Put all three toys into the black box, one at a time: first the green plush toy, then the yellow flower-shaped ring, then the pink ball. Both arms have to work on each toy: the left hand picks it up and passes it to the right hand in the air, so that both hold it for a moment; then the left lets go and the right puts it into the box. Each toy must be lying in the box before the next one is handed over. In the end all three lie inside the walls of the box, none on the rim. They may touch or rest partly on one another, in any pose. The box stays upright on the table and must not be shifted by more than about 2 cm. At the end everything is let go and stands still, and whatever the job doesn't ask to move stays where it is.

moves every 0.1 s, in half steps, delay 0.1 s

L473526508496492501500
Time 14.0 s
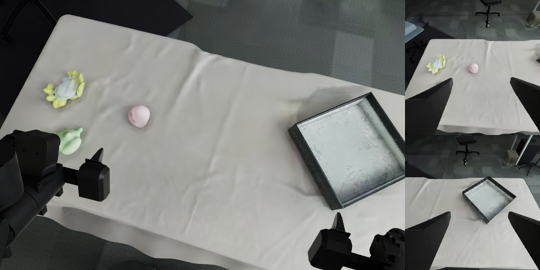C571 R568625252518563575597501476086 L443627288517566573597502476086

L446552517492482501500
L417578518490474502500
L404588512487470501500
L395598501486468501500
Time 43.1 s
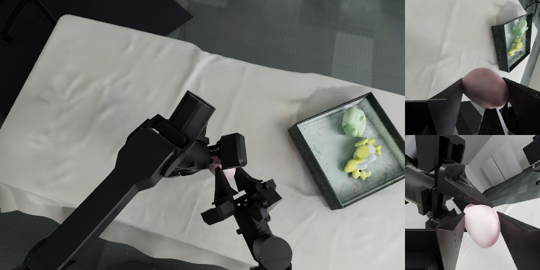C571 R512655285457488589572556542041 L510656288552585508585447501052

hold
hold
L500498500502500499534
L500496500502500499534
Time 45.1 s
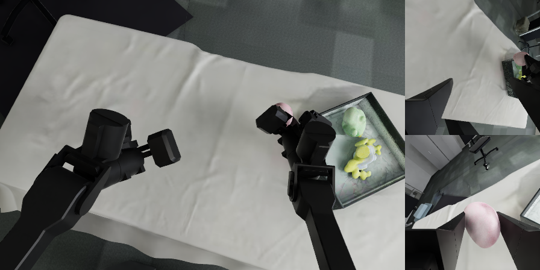C571 R559672322500553585578553467041 L475650293541579545585449512086

R626534476450528498490
R626532459451528500490
R610534446453526501490
R593534442458522502490
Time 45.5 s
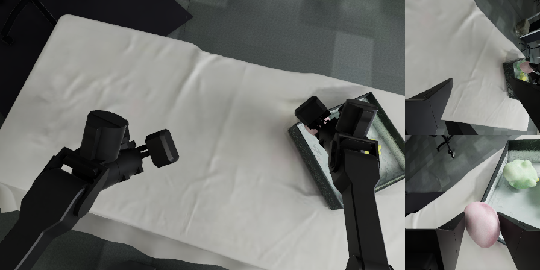C571 R580677316513576564570539440041 L475650293542579545585448512086

R568532450468516502490
R552530456475512501490
R525518477487506501490
R508504493
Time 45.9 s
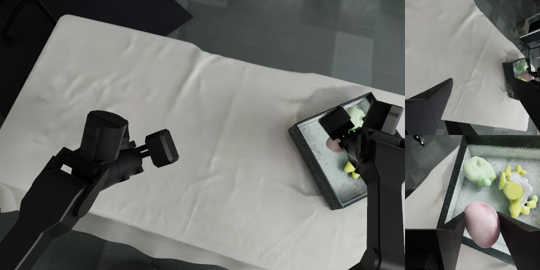C571 R593682306518587545563525426041 L475649293542579545585448512086

hold
hold
hold
hold
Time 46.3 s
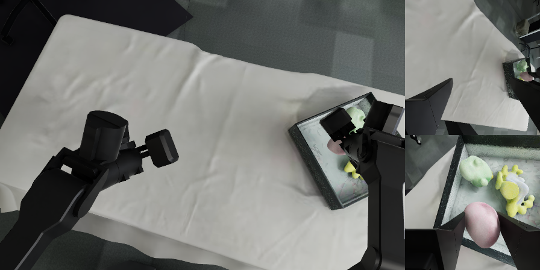C571 R594683306518588545563525426041 L475649293542579545585448512086

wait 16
R505526507
R510552513
R509564512
R507560508
R504548505
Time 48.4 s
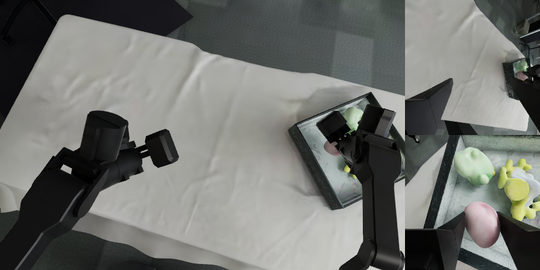C571 R595692307518588545563525426040 L475649293542579545585448512086

R503542503
R503532501
R503524501
R500512500498500501529
